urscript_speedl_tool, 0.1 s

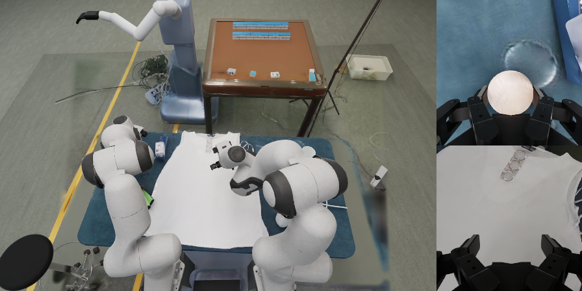R -5 1078 599, -18 91 38, 90 0 43, 85. L -491 1177 717, 0 100 0, 94 0 -33, 59. Camera 1212, -2 83 55, 100 2 0

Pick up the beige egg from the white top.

speedl(in_tool([0.000, 0.000, 0.000, 0.00, 0.00, 0.00]), a=5) # right
rq_move(0) # right
speedl(in_tool([-0.001, 0.001, -0.029, 0.00, 0.00, 0.00]), a=5) # left
rq_move(200) # left
